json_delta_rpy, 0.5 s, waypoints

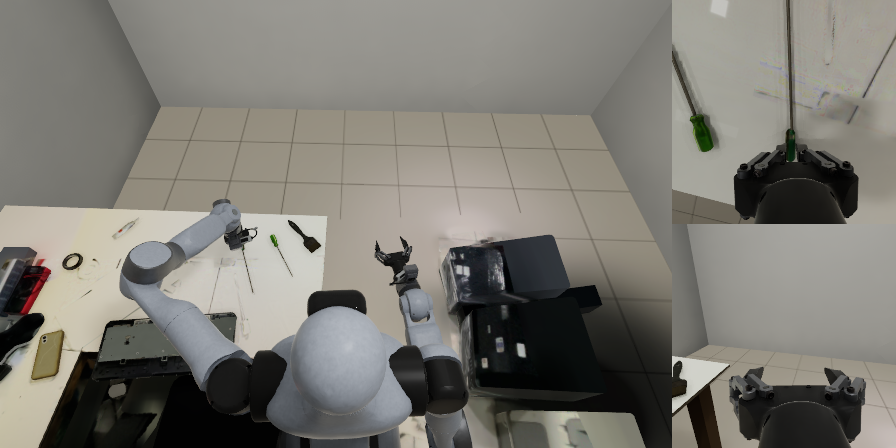R 541 -205 123, 96 14 -23, 14 -99 0, 90. L 606 364 17, 23 7 -97, -29 96 0, 14. Camera -142 3 1266, 55 -1 -83, -4 -100 -1

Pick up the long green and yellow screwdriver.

{"left": {"position": {"x": -10.2, "y": 9.6, "z": 45.3}, "rotation": {"roll": 0.2, "pitch": 0.0, "yaw": 20.1}, "grip": 0.00}}
